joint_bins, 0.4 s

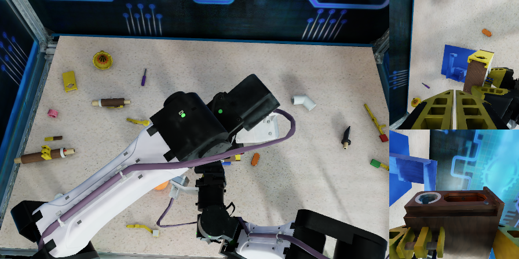R joints 69 112 40 74 69 -103, 287 -2 155, 100 -1 0, 0 18 98, 76. L joints -54 109 125 -78 -17 31, 297 -20 286, 50 -19 -85, -86 -20 -46, 0. Camera 34 34 826, 43 1 -90, 4 -100 1

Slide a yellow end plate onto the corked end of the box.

128 128 128 128 128 128 96 122 134 135 126 124 130 0
